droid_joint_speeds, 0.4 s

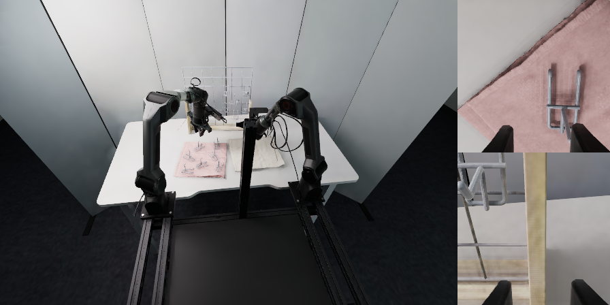R joints 41 116 -48 62 -50 -28, 425 -143 111, 91 -11 -40, -11 -99 1, 30. L joints -29 115 -85 9 61 17, 369 137 106, 11 9 -99, -77 -63 -14, 30. Camera -487 81 780, 71 -8 -70, -11 -99 0

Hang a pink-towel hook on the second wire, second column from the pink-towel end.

[0.00, 0.00, 0.01, 0.00, 0.00, 0.00, 0.70, -0.02, 0.08, 0.02, 0.02, 0.08, 0.00, 0.70]
